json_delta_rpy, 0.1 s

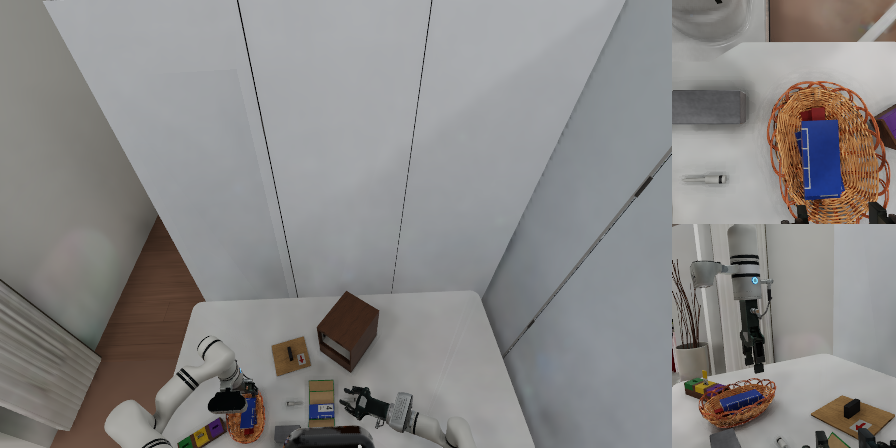R 291 -47 139, 42 88 -21, 90 -43 0, 29. L 323 279 118, 1 0 -100, -2 100 0, 54. Camera -48 -35 1271, 69 -1 -72, -4 -100 -3

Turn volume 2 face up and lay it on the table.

{"left": {"position": {"x": -5.3, "y": 0.1, "z": -9.6}, "rotation": {"roll": 0.0, "pitch": 0.3, "yaw": 0.0}, "grip": 0.92}}
